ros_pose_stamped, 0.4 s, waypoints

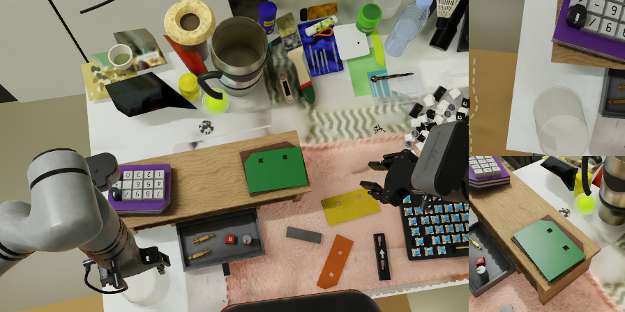R 288 -215 174, 32 48 -82, 83 -55 0, 31. L 185 175 189, -20 -3 -98, 17 -99 0, 64. Camera 126 36 989, 27 -4 -96, -14 -99 0
right_pose: {position: {x: 0.2884, y: -0.2155, z: 0.1737}, orientation: {x: -0.840, y: -0.451, z: -0.264, w: 0.143}}
right_gripper: {position: 0.0312}
left_pose: {position: {x: 0.1850, y: 0.1752, z: 0.1890}, orientation: {x: 0.991, y: 0.086, z: -0.099, w: 0.007}}
left_gripper: {position: 0.0642}

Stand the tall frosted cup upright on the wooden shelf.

right_pose: {position: {x: 0.2884, y: -0.2154, z: 0.1737}, orientation: {x: -0.840, y: -0.451, z: -0.265, w: 0.143}}
right_gripper: {position: 0.0304}
left_pose: {position: {x: 0.1582, y: 0.1904, z: 0.1182}, orientation: {x: 0.987, y: 0.056, z: -0.148, w: 0.008}}
